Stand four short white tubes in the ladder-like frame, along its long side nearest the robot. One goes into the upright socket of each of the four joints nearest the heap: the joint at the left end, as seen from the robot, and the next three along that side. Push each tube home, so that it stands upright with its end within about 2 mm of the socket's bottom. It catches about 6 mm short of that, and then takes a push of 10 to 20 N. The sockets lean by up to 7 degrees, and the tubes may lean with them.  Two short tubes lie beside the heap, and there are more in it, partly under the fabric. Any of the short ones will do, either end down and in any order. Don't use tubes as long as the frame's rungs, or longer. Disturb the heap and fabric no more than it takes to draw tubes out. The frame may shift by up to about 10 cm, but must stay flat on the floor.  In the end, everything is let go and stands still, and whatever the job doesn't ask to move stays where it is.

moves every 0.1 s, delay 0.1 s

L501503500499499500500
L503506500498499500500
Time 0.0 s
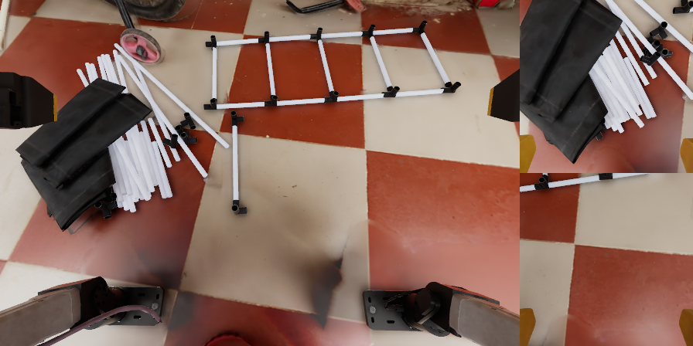C568 R591567302503588547600499496094 L413568303501589545600500496094

L506516501494496499490
L511524502491495498490
L515535503487491498484
L517542504484489498489
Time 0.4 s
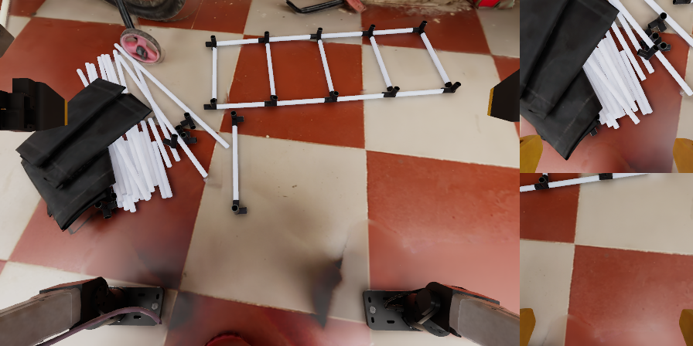C568 R591567302503588547600499496094 L416573303502592538600498498082

L521552505481485497479
L524559506479482497484
L528567506475479497473
L530571506473478497480
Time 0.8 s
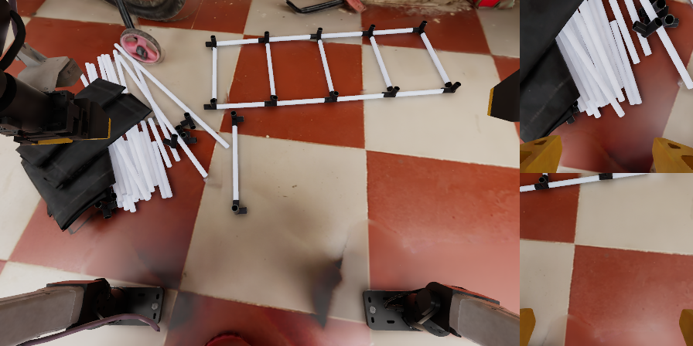C568 R591567302503588547600499496094 L424590304502599516599496509053

L530569505474478497476
L529565503476479497485
L525557502483482497487
L521552501487486497493
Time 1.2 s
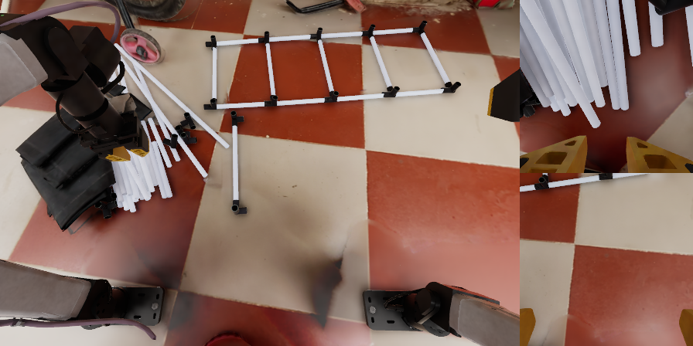C568 R591567302503588547600499496094 L433614307503599487596501528023

L514544498492490497500
L510539497495494497500
L507528495497497498500
L506520496497498498500
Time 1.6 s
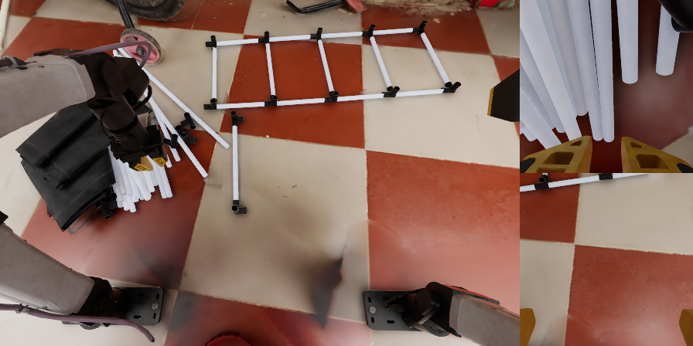C568 R591567302503588547600499496094 L436628307505598481593502537018

L505511497
L505507497
L504505497
L504504497
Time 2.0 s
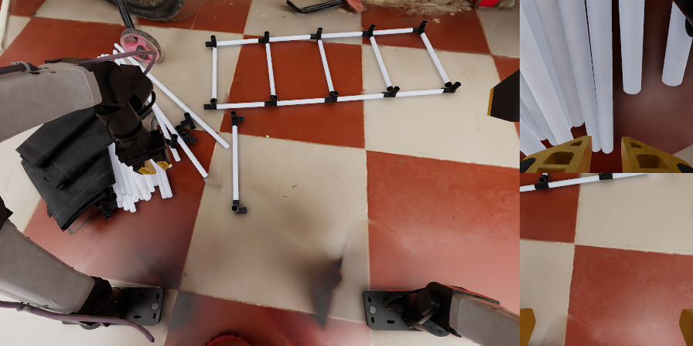C568 R591567302502588547600499496094 L436631307506598480592502538018

L504504498
L504504498
L504503498
L503502499
L502501499
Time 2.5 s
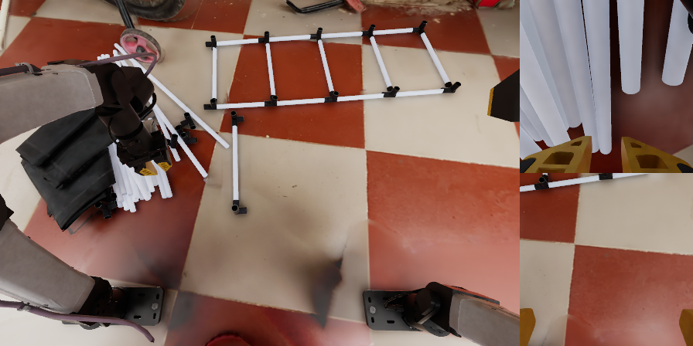C568 R591567302502588547600499496094 L437632306507597479592502539018

hold
hold
hold
L499502501
L499505502
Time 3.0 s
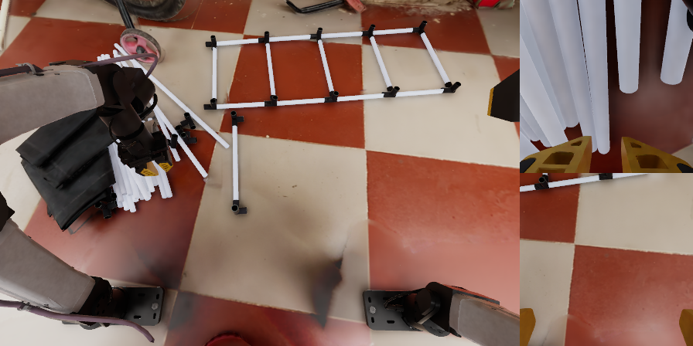C568 R591567302502588547600499496094 L437632306508597479592501539018

L498509503500499500500
L497512503
L497513501499498501500
L497513500
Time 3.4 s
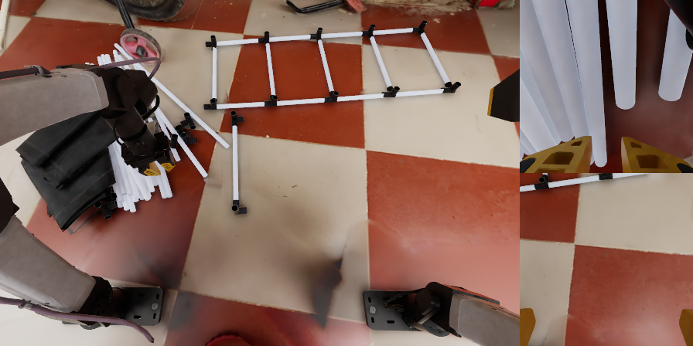C568 R591567302502588547600499496094 L437635308508598479592501539018

L500510501
L503507502
L506508504
L509509505
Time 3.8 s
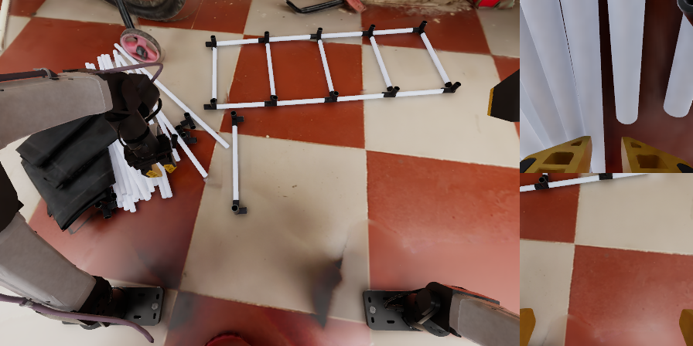C568 R591567302502588547600499496094 L437637308507597479591502540018

L508511504
L506512503
L505512503
L505512503
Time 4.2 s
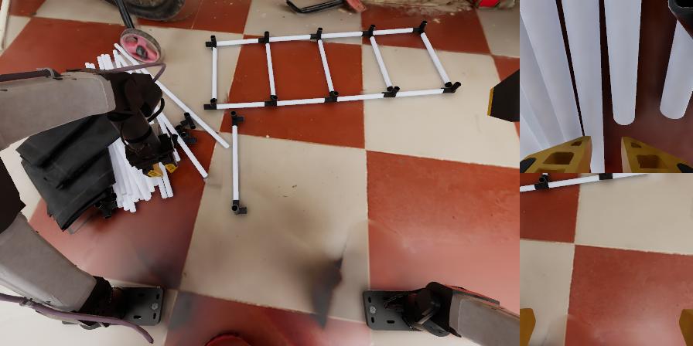C568 R591567302502588547600499496094 L438638308506598479591503541018

L505512503499501498482
L505512503499501498482
L507512504500501497500
L506511502
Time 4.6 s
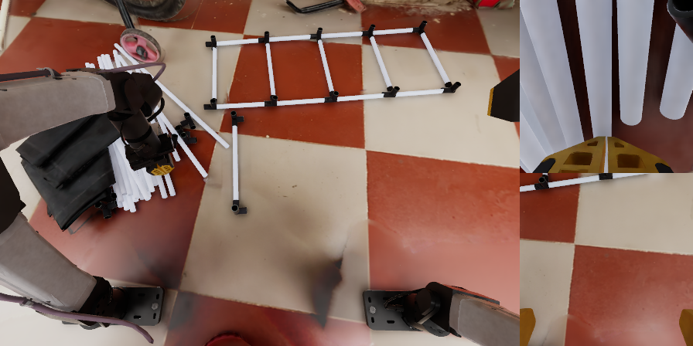C568 R591567302502588547600499496094 L438637308506598480591503541000

L504511501
L503511500
L499504498
L498493501
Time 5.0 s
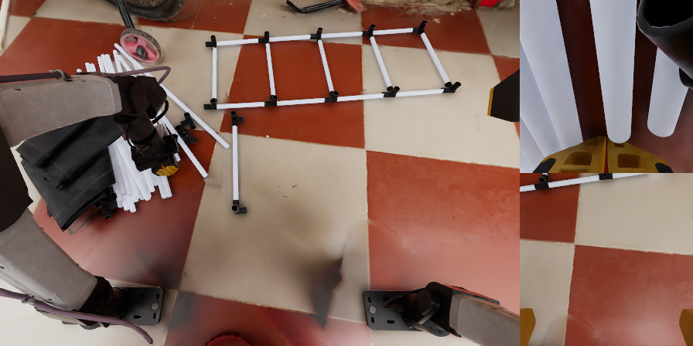C568 R591567302502588547600499496094 L440640309508597479591501541000

L499489504
L499485506
L500486509
L500489511503501500500
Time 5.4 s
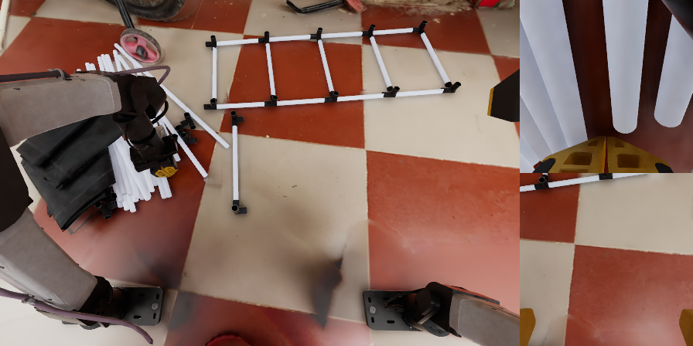C568 R591567302502588547600499496094 L440639308508597477591502541000

L499491509
L499492508503500500500
L499493508
L499493507
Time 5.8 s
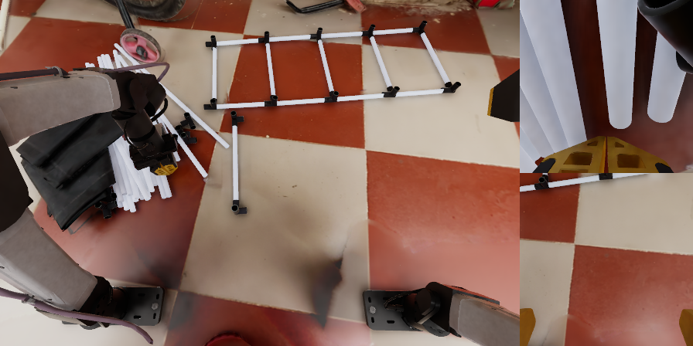C568 R591567302502588547600499496094 L440638309508597477591502541000

L499493507
L499495504
L499497502
L499498501
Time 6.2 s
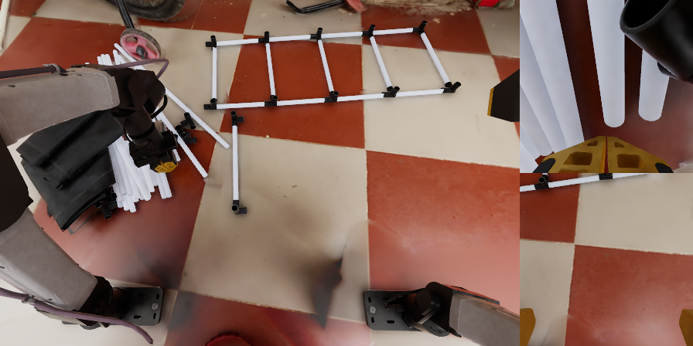C568 R591567302502588547600499496094 L440637310508597479591501541000

L499498501
L500498501
L500498501
L500498501
L500498501
L500498501
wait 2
L500496501502500501514
L500494502504500502506
L498489504510499505505
L496487506515497508500
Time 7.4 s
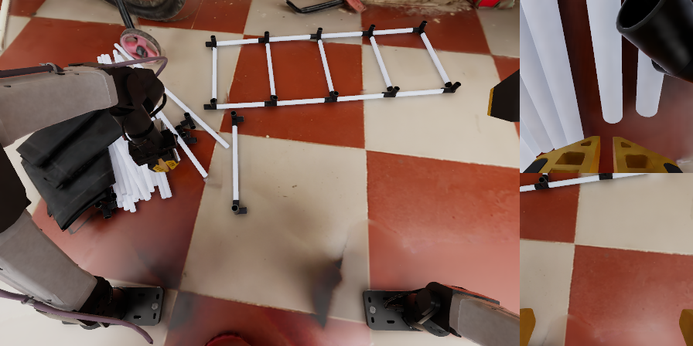C568 R591567302502588547600499496094 L440636310508598480591501541007

L495492506520495511510
L493499505521494514507
L491507500516493514505
L490510497511493512500
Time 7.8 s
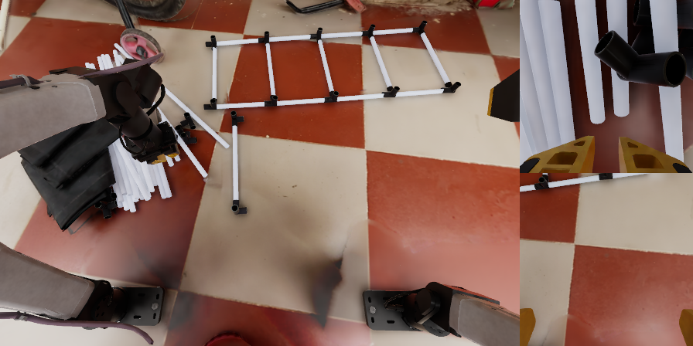C568 R591567302502588547600499496094 L440631316501600508591496542015

L489514496506494510500
L490515496503495507500
L492512495501496505500
L494510494500497504500
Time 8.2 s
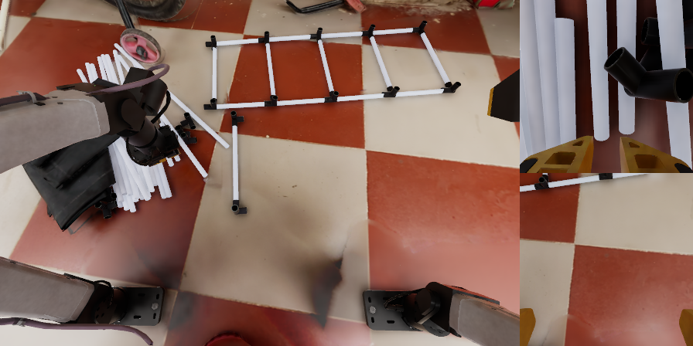C568 R591567302502588547600499496094 L439633317493598516589499545016

L496508494499498503500
L497508494499498503500
L497508494499499503500
L497508494499499503500
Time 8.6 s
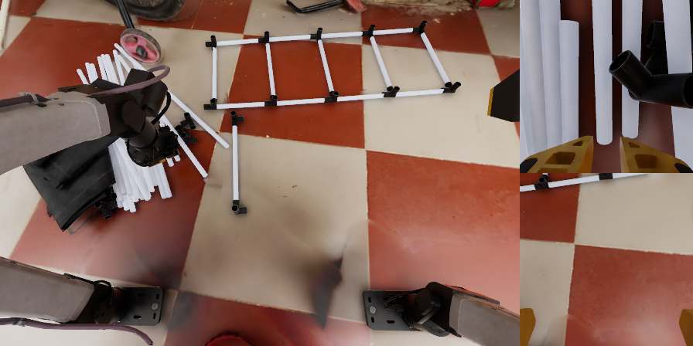C568 R591567302502588547600499496094 L438634317492598517589500546016

L497506495
L498504497
L499502499
L500502499
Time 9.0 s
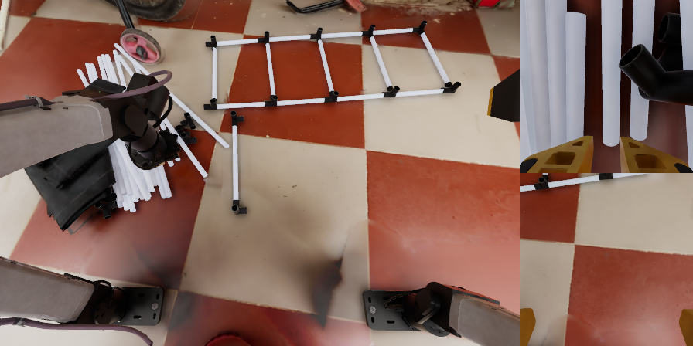C568 R591567302502588547600499496094 L437635316490598516589502546016

hold
hold
L501503499
L503505499499500500500
L502509499498500500500
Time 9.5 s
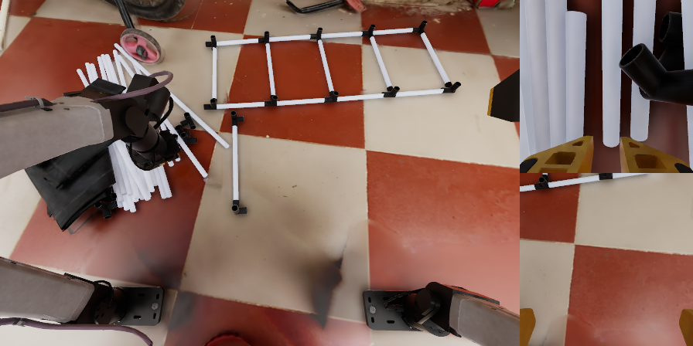C568 R591567302502588547600499496094 L438635316489598517589502547016

L501513499497500500500
L500515498496500501500
L499517496494500501500
L499513497495500501500
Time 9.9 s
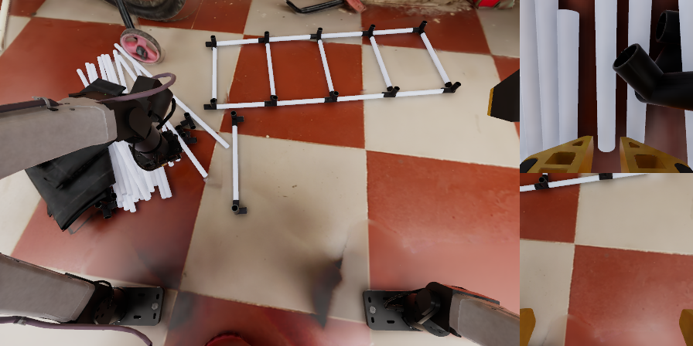C568 R591567302502588547600499496094 L438637316489598516589502546016

L499509498497500500500
L500506499498500500483
L500506499498500500483
L500506499498500500490
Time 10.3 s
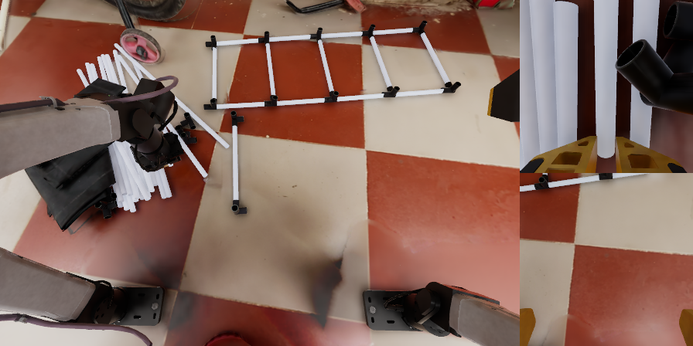C568 R591567302502588547600499496094 L438638316489598515589503546010

L500506499498500500490
L499505499498500500490
L501504496
L503503493497500499490
L504502490497500499490
L505501488496500499490
L505501489497500499490
L505501490497500498490
